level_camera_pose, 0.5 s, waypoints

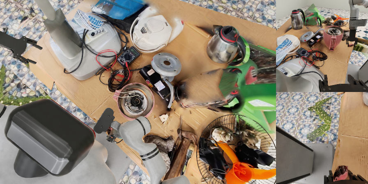R -120 880 35, -37 93 0, 46 18 87, 43. L -403 675 326, 68 71 -18, -25 0 -97, 59. Camera 960, 0 97 25, 100 0 0
R470720259463593500546518587043 L399669331568571482475500403059

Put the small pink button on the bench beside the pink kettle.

R459723271469595508558512581000
